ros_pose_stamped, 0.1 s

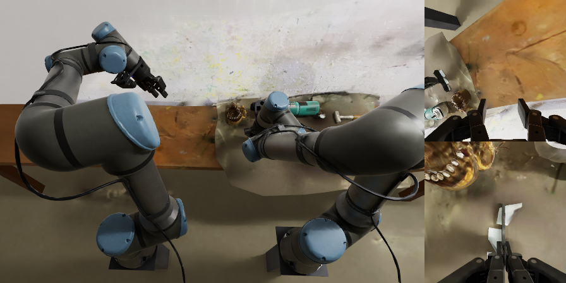R 466 -160 20, 16 10 -98, 13 -99 -8, 5. L 550 247 204, -6 -42 -90, 38 83 -41, 51. Camera -134 1 953, 52 3 -85, 3 -100 -1
right_pose: {position: {x: 0.4658, y: -0.1604, z: 0.0197}, orientation: {x: -0.993, y: -0.061, z: -0.085, w: 0.047}}
right_gripper: {position: 0.0055}
left_pose: {position: {x: 0.5499, y: 0.2472, z: 0.2040}, orientation: {x: 0.194, y: 0.956, z: -0.218, w: 0.015}}
left_gripper: {position: 0.0507}

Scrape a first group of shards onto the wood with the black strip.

right_pose: {position: {x: 0.4645, y: -0.1460, z: 0.0207}, orientation: {x: -0.994, y: -0.051, z: -0.087, w: 0.046}}
right_gripper: {position: 0.0051}
left_gripper: {position: 0.0504}
